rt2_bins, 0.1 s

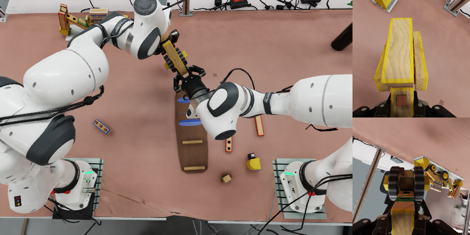R 408 28 305, 86 39 -32, -47 85 -25, 32. L 543 89 255, 29 -12 -95, 47 -85 25, 32. Camera -49 27 1057, 31 3 -95, 0 -100 -3

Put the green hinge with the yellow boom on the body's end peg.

0 130 128 128 128 128 128 254 127 127 128 127 129 127 255
